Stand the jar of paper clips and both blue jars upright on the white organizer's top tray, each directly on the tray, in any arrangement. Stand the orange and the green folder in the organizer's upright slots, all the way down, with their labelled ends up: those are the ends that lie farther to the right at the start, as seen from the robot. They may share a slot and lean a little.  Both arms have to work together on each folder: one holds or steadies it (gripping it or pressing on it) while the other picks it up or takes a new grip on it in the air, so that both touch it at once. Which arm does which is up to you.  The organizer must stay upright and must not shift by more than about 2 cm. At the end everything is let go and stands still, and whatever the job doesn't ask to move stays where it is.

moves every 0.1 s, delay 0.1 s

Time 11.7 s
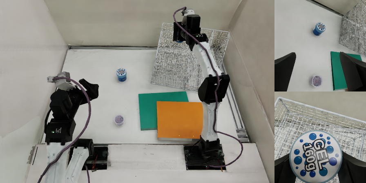C560 R561674455489543589599500513064 L443665352509527596587452505088

R503487502505501502490
R503490501504501501490
R502490501504501501490
R502490501504501501490
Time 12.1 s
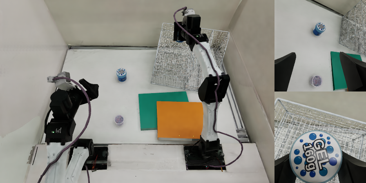C560 R562674456489543590599500512064 L443665352509527596587452505088

R502489501504501502490
R502488501504501501490
R502489500504501501490
R502489500504501501490
R502489500504501501490
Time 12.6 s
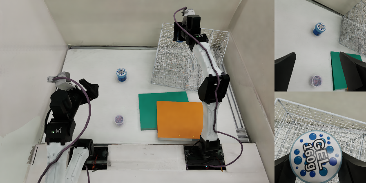C560 R562674456489543590599500512064 L443665352509527596587452505088

R502486499503501501490
R502482499504501501490
R501482498504501501490
R501483498503501501490
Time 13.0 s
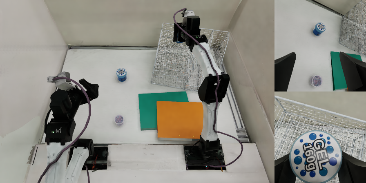C560 R562675457489543590599500512064 L443665352509527596587452505088

R500484498503500501490
R500486497
R500489498
R500492499
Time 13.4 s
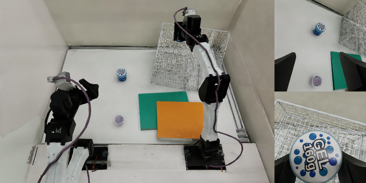C560 R562672456489540591599501512064 L443665352509527596587452505088

R500497500
hold
R500502501
R500502501
R500502501
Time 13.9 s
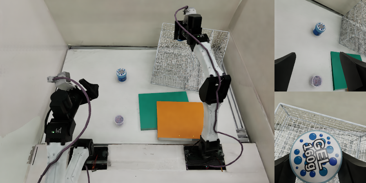C560 R562670456489539591599501512064 L443665352509527596587452505088

R500503501
R500504501
R500505500
R499506500
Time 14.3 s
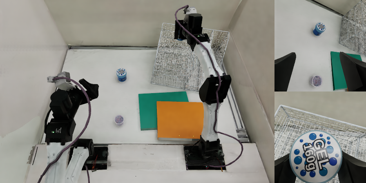C560 R562670456489539592599501512064 L443665352509527596587452505088

R499506500
R499506500
R498508504500500500490
R498511508502500500490
R498519507500500500490
R498528506498500500490
R499530503496500500490
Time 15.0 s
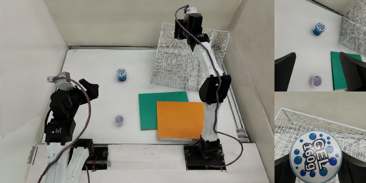C560 R562670457489537592599501512064 L443665352509527596587452505088

R499525502496500500490
R499517502498500500515
R499515503499500500515
R499515502498500500514
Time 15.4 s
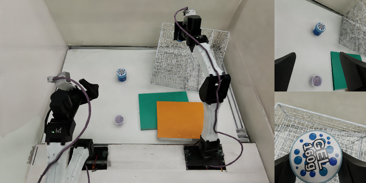C560 R562672457489537592599501511071 L443665352509527596587452505088

R499519500496500499500
R500523498494500499500
R500522497494500499500
R500518498495500499500
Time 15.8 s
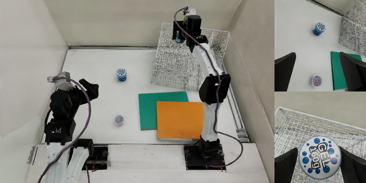C560 R562672458489536593599501511078 L443665352509527596587452505088

R500500491498500500500
R501484485501500500500
R500483470499499499500
R498474459499498499500
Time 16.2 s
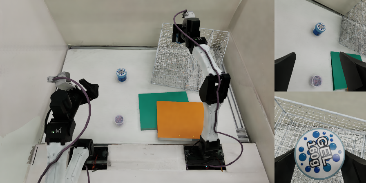C560 R562677456489541591599501511078 L443665352509527596587452505088

R498469464
R496463464502498498500
R493468464501498497500
R491480464498498497500
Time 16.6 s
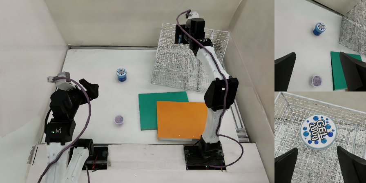C560 R564669446489540591599501511078 L443665352509527596587452505088

R483481463498497496500
R477477463500496497500
R474477464501496497500
R470477465501495497500
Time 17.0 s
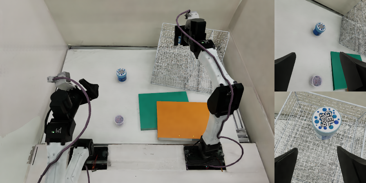C560 R558663435486540590599500515078 L443665352509527596587452505088

R467478469502495498500
R465480470502495498500
R462487472501495498500
R460490474501495498500
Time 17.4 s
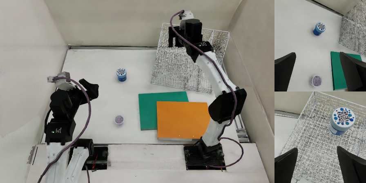C560 R548656428481537591598499521078 L443665352509527596587452505088

R460491477501495499500
R459495478501495499500
R458497479501495499500
R458497480502495499500
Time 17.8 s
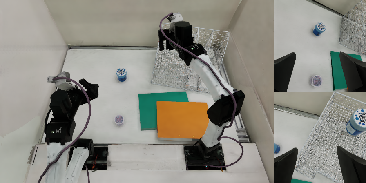C560 R533655421474537589596497529078 L443665352509527596587452505088

R469496485502497500500
R470497486502496500505
R468498487502496500505
R460500485502494500500
